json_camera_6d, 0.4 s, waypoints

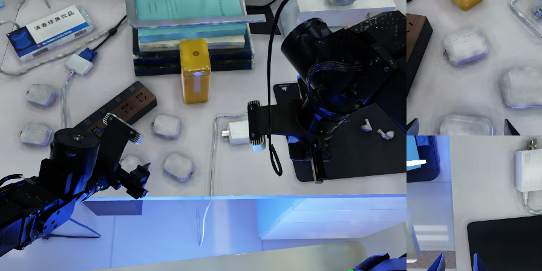R 152 20 567, -10 45 89, -1 -89 45, 24. L -141 42 670, 39 -22 89, 82 52 -22, 71. Camera 688, 3 -44 -90
{"right": {"position": [0.152, 0.020, 0.567], "rotation": [-0.995, -0.033, -0.096, -0.014, -0.894, 0.448], "gripper": 0.024}, "left": {"position": [-0.141, 0.042, 0.670], "rotation": [0.416, -0.824, -0.386, 0.824, 0.521, -0.225], "gripper": 0.071}}

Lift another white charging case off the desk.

{"right": {"position": [0.152, 0.020, 0.568], "rotation": [-0.995, -0.036, -0.094, -0.010, -0.894, 0.448], "gripper": 0.022}, "left": {"position": [-0.098, -0.001, 0.686], "rotation": [0.163, -0.928, -0.335, 0.979, 0.194, -0.062], "gripper": 0.072}}
